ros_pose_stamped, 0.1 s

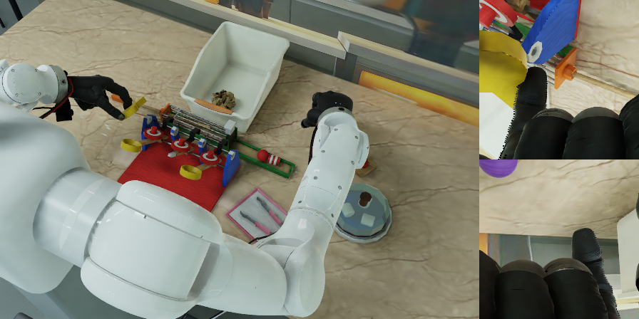R 601 -226 95, 13 57 -81, -99 17 -4, 38, tips -31 -119 197, -23 -168 191, -18 -125 116, -7 -127 104, 11 -118 94. L 378 169 139, 3 -86 -52, 83 31 -47, 40, tips -18 127 211, -14 172 194, -20 130 109, -8 128 98, 9 125 91. Camera -151 -400 964, 52 26 -81, 44 -90 0
right_pose: {position: {x: 0.6005, y: -0.2263, z: 0.0950}, orientation: {x: -0.619, y: 0.722, z: 0.184, w: 0.249}}
right_gripper: {position: 0.0381}
right_thumb: {thumb_x: -0.0314, thumb_y: -0.1191, thumb_z: 0.1966}
right_index: {index_x: -0.0234, index_y: -0.1682, index_z: 0.1912}
right_middle: {middle_x: -0.0180, middle_y: -0.1253, middle_z: 0.1162}
right_ring: {ring_x: -0.0066, ring_y: -0.1265, ring_z: 0.1043}
right_little: {little_x: 0.0111, little_y: -0.1177, little_z: 0.0936}
left_pose: {position: {x: 0.3785, y: 0.1687, z: 0.1392}, orientation: {x: 0.401, y: 0.773, z: -0.429, w: 0.240}}
left_gripper: {position: 0.0403}
left_thumb: {thumb_x: -0.0176, thumb_y: 0.1274, thumb_z: 0.2106}
left_index: {index_x: -0.0136, index_y: 0.1724, index_z: 0.1940}
left_middle: {middle_x: -0.0199, middle_y: 0.1296, middle_z: 0.1087}
left_ring: {ring_x: -0.0077, ring_y: 0.1281, ring_z: 0.0982}
left_little: {little_x: 0.0085, little_y: 0.1252, little_z: 0.0913}

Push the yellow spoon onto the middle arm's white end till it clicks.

right_pose: {position: {x: 0.5843, y: -0.2089, z: 0.1061}, orientation: {x: -0.624, y: 0.699, z: 0.206, w: 0.282}}
right_gripper: {position: 0.0424}
right_thumb: {thumb_x: -0.0306, thumb_y: -0.1199, thumb_z: 0.1964}
right_index: {index_x: -0.0235, index_y: -0.1683, index_z: 0.1912}
left_pose: {position: {x: 0.3848, y: 0.1577, z: 0.1475}, orientation: {x: 0.374, y: 0.760, z: -0.466, w: 0.254}}
left_gripper: {position: 0.0259}
left_thumb: {thumb_x: -0.0178, thumb_y: 0.1273, thumb_z: 0.2106}
left_index: {index_x: -0.0137, index_y: 0.1725, index_z: 0.1940}
